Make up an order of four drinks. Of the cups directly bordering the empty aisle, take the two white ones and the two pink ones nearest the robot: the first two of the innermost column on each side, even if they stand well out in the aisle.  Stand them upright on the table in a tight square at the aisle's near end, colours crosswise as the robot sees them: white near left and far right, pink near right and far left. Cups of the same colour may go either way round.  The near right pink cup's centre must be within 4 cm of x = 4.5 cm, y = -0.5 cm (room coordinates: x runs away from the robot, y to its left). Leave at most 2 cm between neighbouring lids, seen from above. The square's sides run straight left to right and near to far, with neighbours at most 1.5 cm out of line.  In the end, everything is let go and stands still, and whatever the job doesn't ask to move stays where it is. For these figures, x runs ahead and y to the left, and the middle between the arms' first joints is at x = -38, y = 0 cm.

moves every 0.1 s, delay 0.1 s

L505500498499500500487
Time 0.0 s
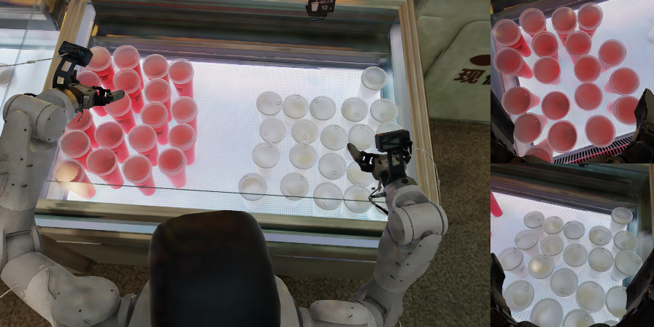C567 R574721362483525595598498518127e578771261 L403718398527561575594500466126e362725292

L509500496498500501487
L521500492496501502491e498486505
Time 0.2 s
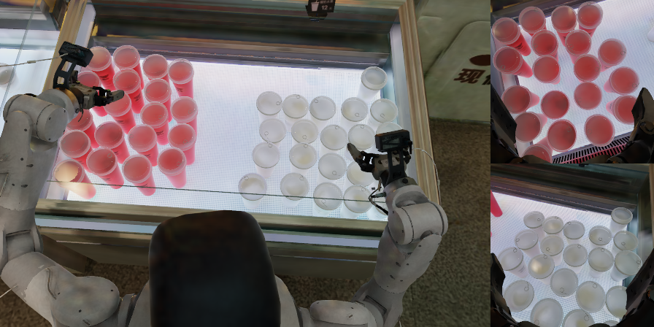C567 R574721362483525595598498518127e578771261 L404718397526562574594500467119e362725293

L530500489494502503500e499481508
L537499485492503505500
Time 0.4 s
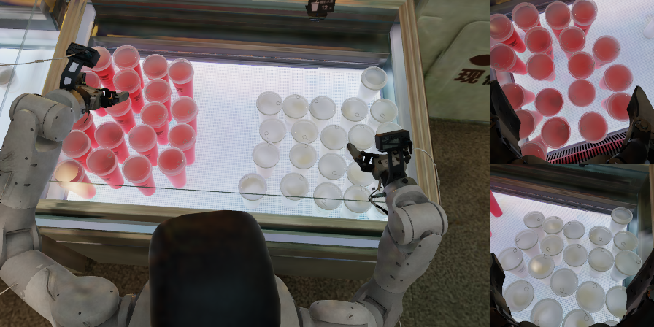C567 R574721362483525595598498518127e578771261 L409719395526565571594499466114e362723294

L545499483490503505500
L555505480490503505500
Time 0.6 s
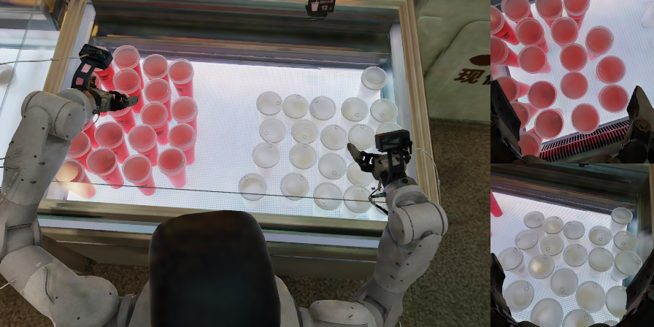C567 R574721362483525595598498518127e578771261 L416719392524571566594501465113e364719298

L559512478489504505500e507463519
L561526476487504507500
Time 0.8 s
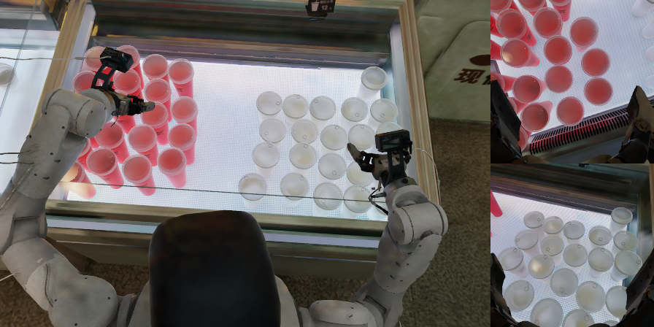C567 R574721362483525595598498518127e578771261 L427721387524576560593500463113e367715303

L560534476487503508500
L566545473485505507500
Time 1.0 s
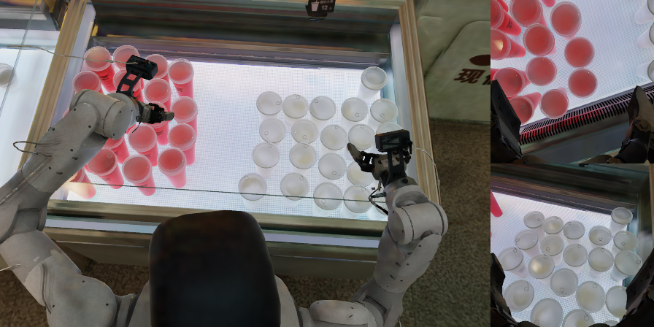C567 R574721362483525595598498518127e578771261 L443728380521584550592500461113e371707308

L565550473485504508500
L564555473485503508500e545492532
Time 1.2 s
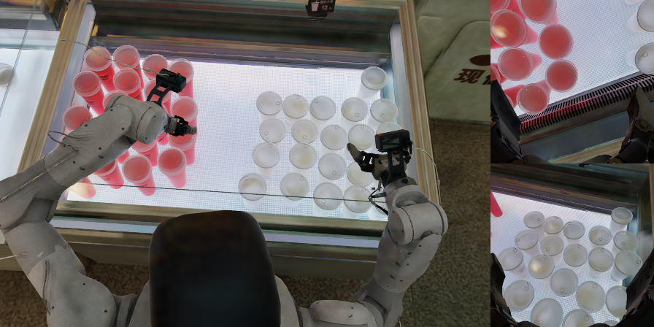C567 R574721362483525595598498518127e578771261 L456738374517590540591500459113e379704315

L563557473486504507500
L560559475487504506500
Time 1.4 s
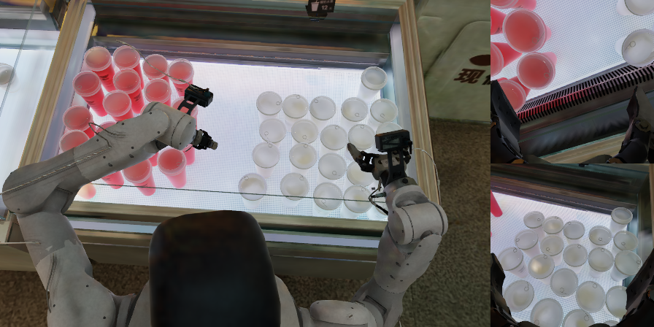C567 R574721362483525595598498518127e578771261 L466747370514593533590501457113e386704319

L558560476487503506500
L552557478487502506500e555508516
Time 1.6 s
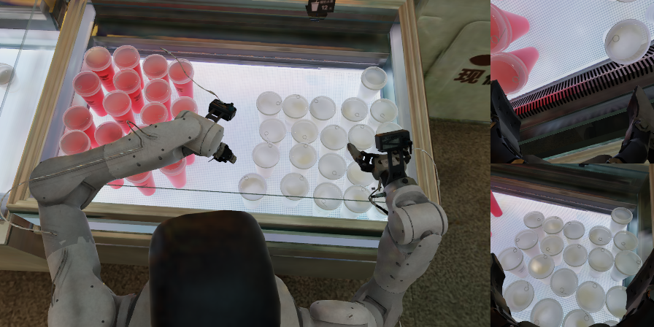C567 R574721362483525595598498518127e578771261 L478758364511597524589501455113e398706324

L547554480488502505500e554506510
L536544487492501505500
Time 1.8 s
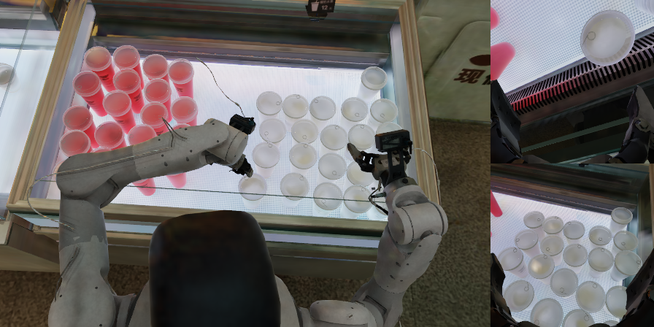C567 R574721362483525595598498518127e578771261 L489770359508599514588499453113e409709326

L531539488493501504500
L522528491495501502500
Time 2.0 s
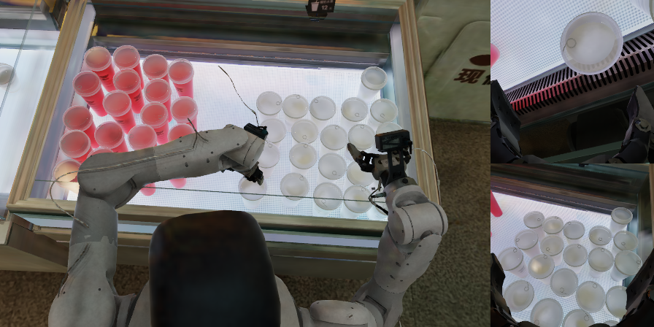C567 R574721362483525595598498518127e578771261 L497780355504600508588500452113e420712327

L514519493496501502500e520497500
L506509498e510492501
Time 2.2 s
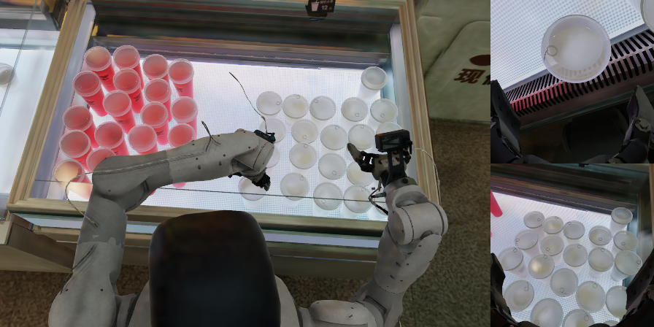C567 R574721362483525595598498518127e578771261 L501784353504600503587498452113e424712326

L500502503
L499500503
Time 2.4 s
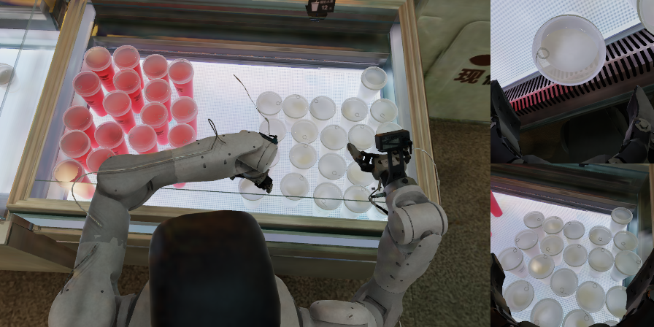C567 R574721362483525595598498518127e578771261 L501785353503600504587500451113e426711326

hold
hold
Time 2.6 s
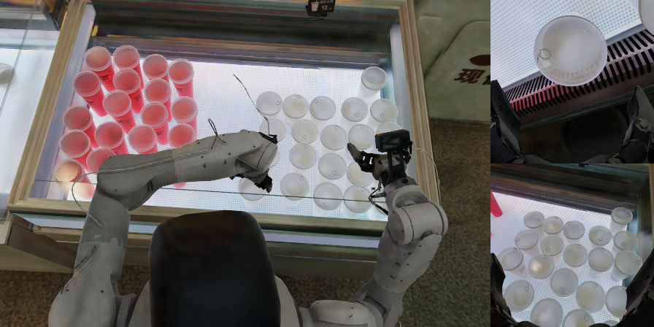C567 R574721362483525595598498518127e578771261 L501785353503600504587500451113e426711326

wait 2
L501506501
L501512501
L501524500
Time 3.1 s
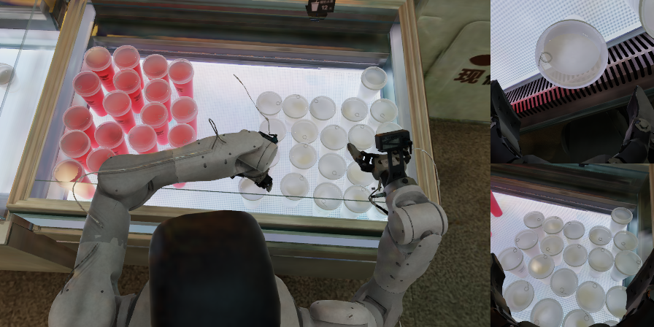C567 R574721362483525595598498518127e578771261 L501786354503600505587500451113e427712326

L501532500e506509498
L500536498e506510498
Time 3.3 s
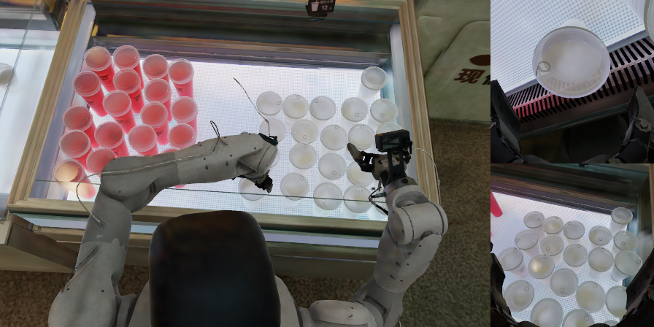C567 R574721362483525595598498518127e578771261 L502791354503600505587499451113e427714326

L497535500
L498528498
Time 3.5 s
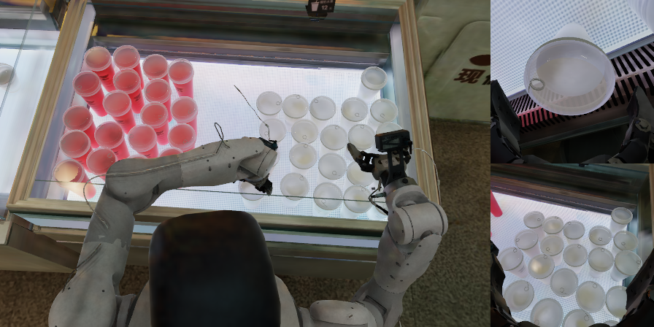C567 R574721362483525595598498518127e578771261 L502797355503600505587500451113e429716325

L499521498
L500511499500499500463
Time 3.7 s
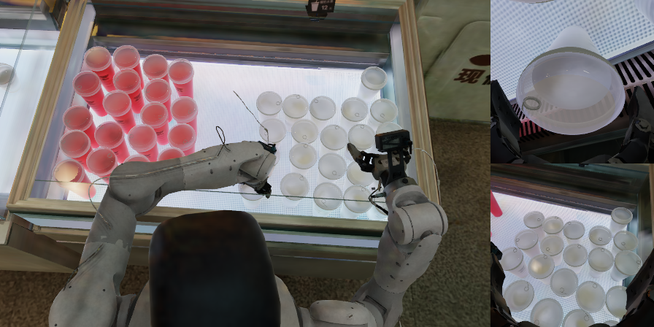C567 R574721362483525595598498518127e578771261 L502802355503600505587500451113e429719325

L500505498500499500463
L500501498500500500475
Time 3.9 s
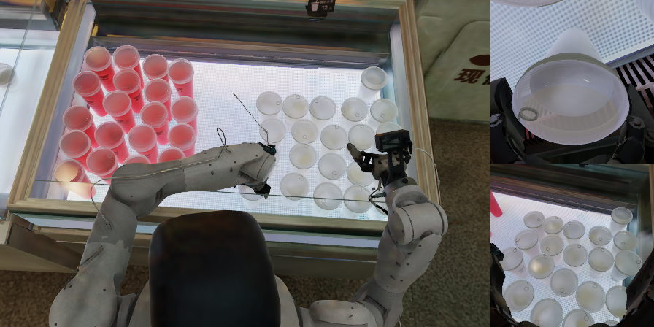C567 R574721362483525595598498518127e578771261 L502804355503600505588500452101e430720324

L500501499500500500477
L500496499499500500477
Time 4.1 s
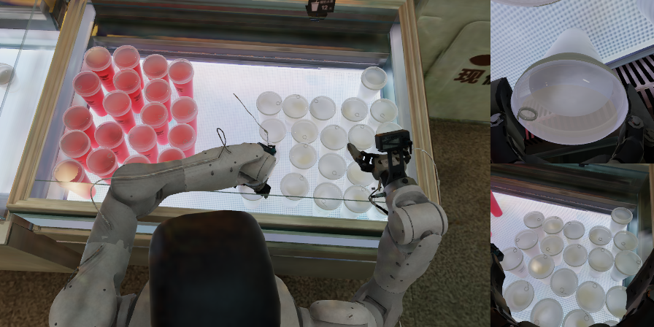C567 R574721362483525595598498518127e578771261 L502804355502600505588500452100e430720324

L500492499499500500477e498489503
L489483501e487483505
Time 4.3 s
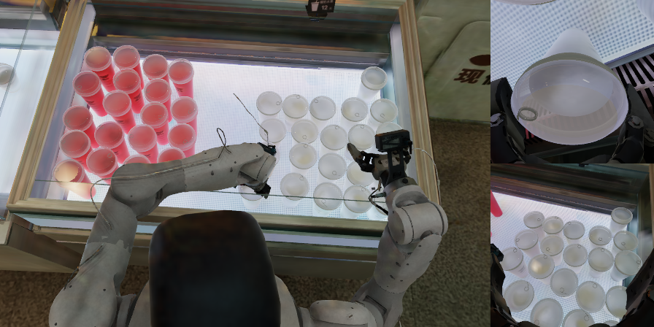C567 R574721362483525595598498518127e578771261 L502804354502600504588500452100e430719325

L477477505
L457479507
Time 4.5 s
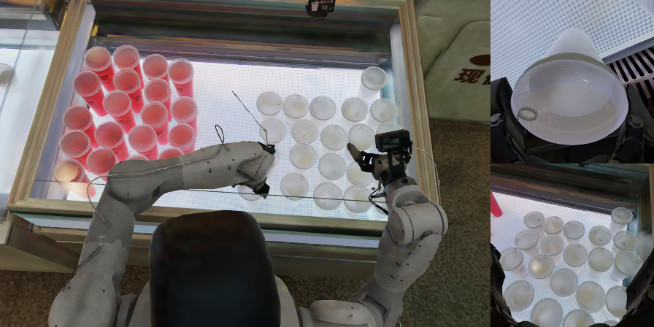C567 R574721362483525595598498518127e578771261 L499800354502600504587500451100e427716325

L446483507
L440493508
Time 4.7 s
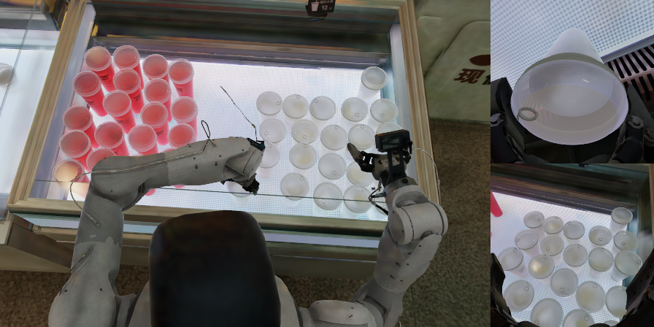C567 R574721362483525595598498518127e578771261 L489797356502600504587500451100e418713326

L441501507
L454508504500500501490
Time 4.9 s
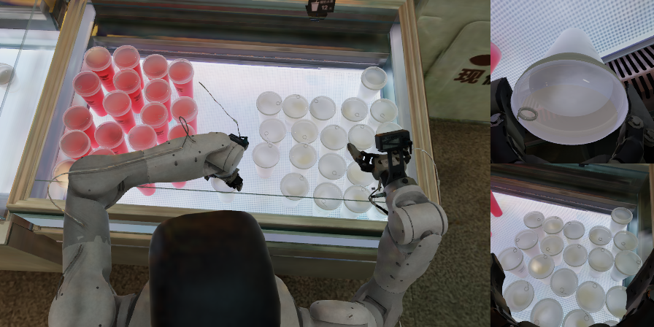C567 R574721362483525595598498518127e578771261 L477796358502600504587500451100e407711326

L467511503
L486511500
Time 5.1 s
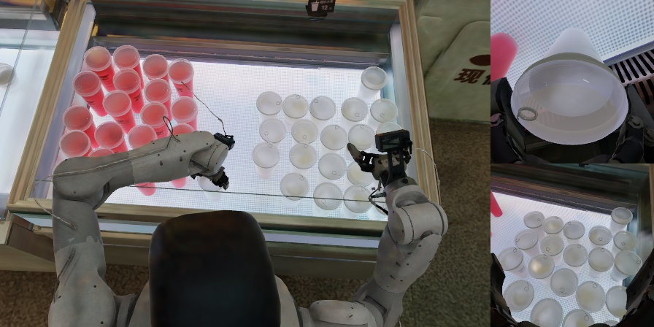C567 R574721362483525595598498518127e578771261 L469798360501600505587501451100e401711324

L495508500
L501504499
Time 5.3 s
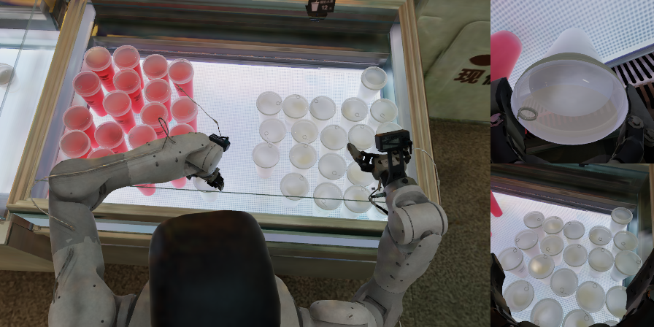C567 R574721362483525595598498518127e578771261 L466800360501600504587501451100e399712324

hold
hold
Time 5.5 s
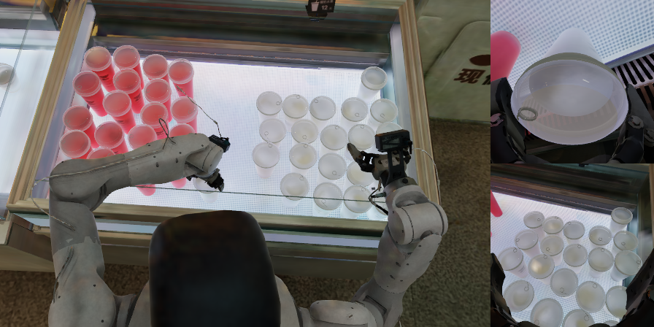C567 R574721362483525595598498518127e578771261 L466801359501600504587501451100e399712324

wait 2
L500502500
L500506500
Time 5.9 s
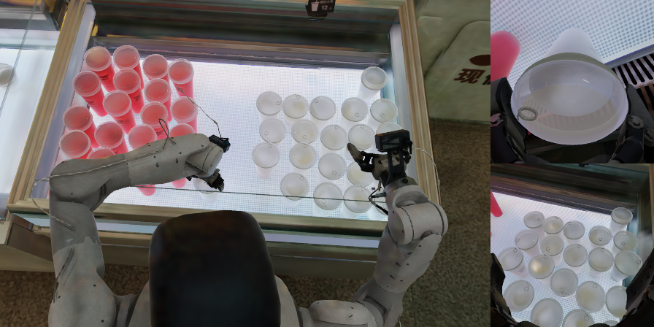C567 R574721362483525595598498518127e578771261 L466801359501600504587501451100e399712324

L500508500
L500509500
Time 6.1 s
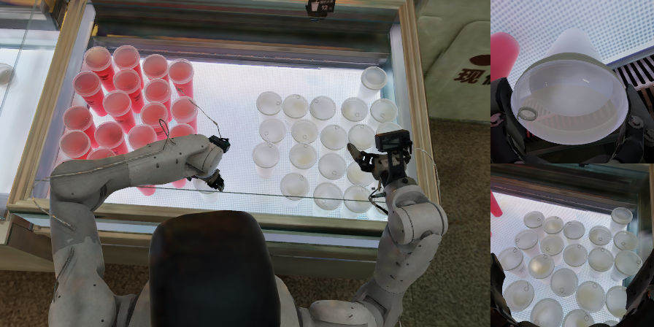C567 R574721362483525595598498518127e578771261 L466802360502600504587501451100e399713324

L499506499500500500514
L499503499500500500513
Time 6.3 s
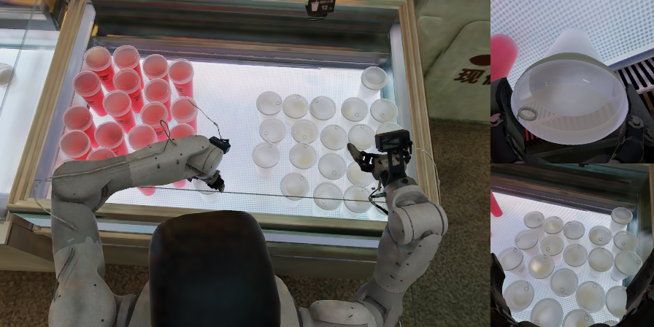C567 R574721362483525595598498518127e578771261 L466804360502600504587501451101e399714323

L499501500500500500511
L499500500
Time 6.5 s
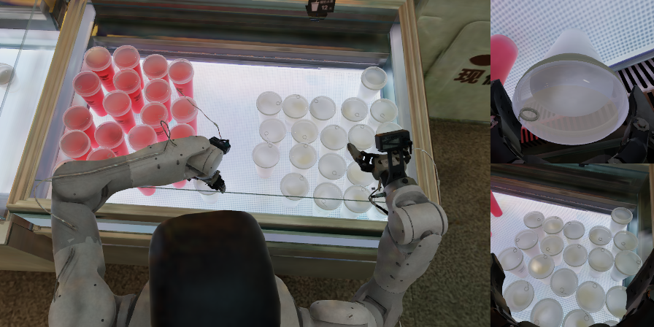C567 R574721362483525595598498518127e578771261 L466804360502600505587501451112e400714323

L499490499
L499479499
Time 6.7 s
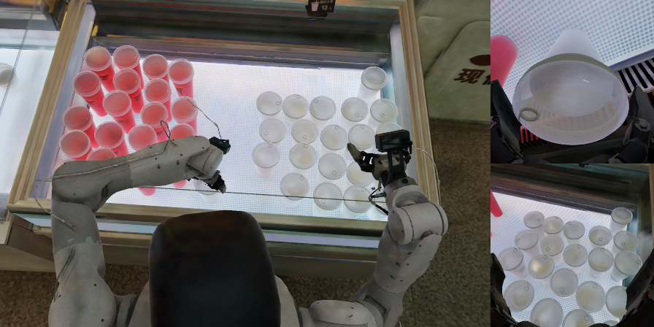C567 R574721362483525595598498518127e578771261 L466804359502600505587501451112e399713323

L499459501
L499445501
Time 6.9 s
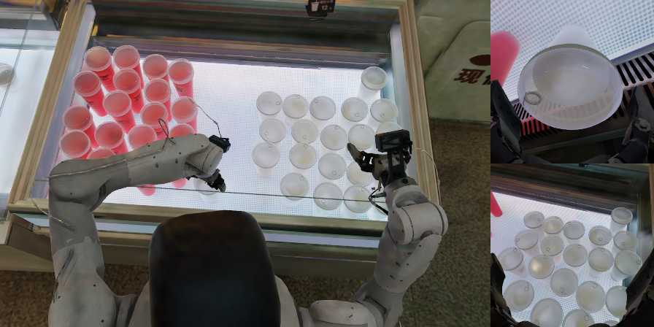C567 R574721362483525595598498518127e578771261 L466798359501600504587501451112e398711324

L500444503
L500450502
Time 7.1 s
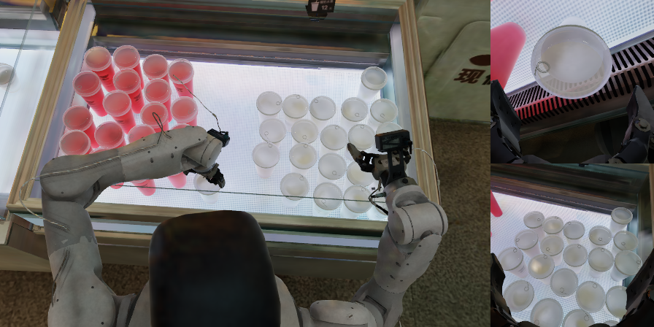C567 R574721362483525595598498518127e578771261 L466787359501600504587501451112e397705323

L492467511e497474498
L486481523501501499500e498479498
